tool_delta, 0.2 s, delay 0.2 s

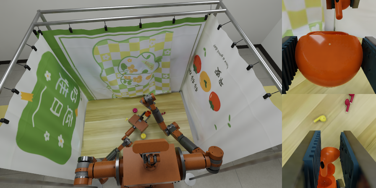R 84 1211 620, 27 93 24, 75 -5 -66, 16. L 34 1254 584, 67 6 74, 74 -2 -67, 48. Camera 1395, -1 84 54, 100 2 0

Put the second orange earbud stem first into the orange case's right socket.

R493498503500499499494 L504498500500500501457
